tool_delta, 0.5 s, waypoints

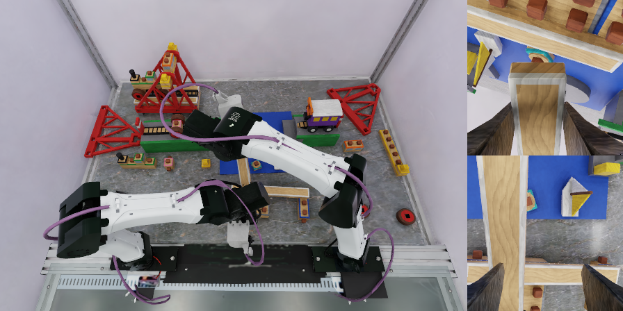R 15 623 379, 20 72 67, 96 -29 2, 54. L 15 734 282, 30 89 35, -95 31 3, 31. Camera 850, -3 87 49, 100 3 0

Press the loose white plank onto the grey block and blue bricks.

R515483492491517503501 L496496498503496501486
